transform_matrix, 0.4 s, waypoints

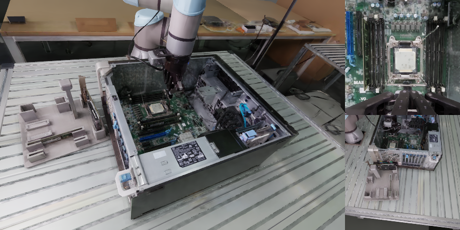R 332 -25 84, 0 0 -100, -100 0 0, 0. Camera 744 -279 491, -57 40 -72, 40 90 18
matrix: -0.002 -1.000 -0.003 0.332 -1.000 0.002 0.001 -0.025 -0.001 0.003 -1.000 0.084; gripper: 0.000

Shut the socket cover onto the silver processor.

matrix: -0.002 -1.000 -0.004 0.332 -1.000 0.002 0.002 -0.078 -0.002 0.004 -1.000 0.067
